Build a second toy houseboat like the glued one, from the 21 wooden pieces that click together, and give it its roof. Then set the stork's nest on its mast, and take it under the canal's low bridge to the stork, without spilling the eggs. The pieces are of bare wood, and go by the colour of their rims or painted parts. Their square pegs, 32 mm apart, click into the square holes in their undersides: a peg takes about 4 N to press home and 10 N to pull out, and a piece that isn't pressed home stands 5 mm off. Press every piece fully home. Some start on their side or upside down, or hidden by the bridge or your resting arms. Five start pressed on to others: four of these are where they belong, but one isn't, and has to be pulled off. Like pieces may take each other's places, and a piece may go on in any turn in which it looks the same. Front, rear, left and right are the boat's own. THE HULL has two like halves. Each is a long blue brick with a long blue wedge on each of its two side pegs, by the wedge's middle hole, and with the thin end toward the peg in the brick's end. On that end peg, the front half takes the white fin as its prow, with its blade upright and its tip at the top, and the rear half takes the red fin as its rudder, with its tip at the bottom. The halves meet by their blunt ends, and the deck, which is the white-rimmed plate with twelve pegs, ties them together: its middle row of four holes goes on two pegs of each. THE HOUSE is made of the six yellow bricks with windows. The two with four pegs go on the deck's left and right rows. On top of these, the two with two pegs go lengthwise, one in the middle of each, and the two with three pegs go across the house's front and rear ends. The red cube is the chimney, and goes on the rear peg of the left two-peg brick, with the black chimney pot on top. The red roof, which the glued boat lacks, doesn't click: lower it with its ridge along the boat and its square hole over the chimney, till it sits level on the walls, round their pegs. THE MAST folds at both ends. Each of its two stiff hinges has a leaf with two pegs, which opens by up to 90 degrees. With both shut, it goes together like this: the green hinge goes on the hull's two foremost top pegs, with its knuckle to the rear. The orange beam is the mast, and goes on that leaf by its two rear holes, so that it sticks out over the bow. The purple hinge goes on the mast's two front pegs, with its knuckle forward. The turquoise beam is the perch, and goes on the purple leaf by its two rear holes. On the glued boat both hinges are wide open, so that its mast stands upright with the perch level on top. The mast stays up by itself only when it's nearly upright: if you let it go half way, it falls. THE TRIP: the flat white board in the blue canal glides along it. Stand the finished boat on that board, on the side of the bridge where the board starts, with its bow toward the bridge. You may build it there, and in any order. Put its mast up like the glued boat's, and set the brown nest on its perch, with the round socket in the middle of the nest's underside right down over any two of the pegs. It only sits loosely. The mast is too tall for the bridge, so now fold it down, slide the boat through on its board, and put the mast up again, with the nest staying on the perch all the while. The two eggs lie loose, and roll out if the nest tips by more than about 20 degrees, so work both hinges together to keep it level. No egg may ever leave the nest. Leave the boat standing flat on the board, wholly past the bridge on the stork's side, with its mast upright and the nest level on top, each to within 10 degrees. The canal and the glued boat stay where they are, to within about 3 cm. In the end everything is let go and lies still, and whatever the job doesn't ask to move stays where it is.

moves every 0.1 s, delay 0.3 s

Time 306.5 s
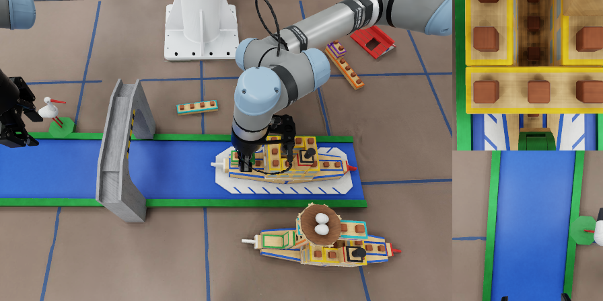C564 R403645325501600499493501600057 L522680328501600501500501400032

R495502501
R497502501
R497502501
R498502501
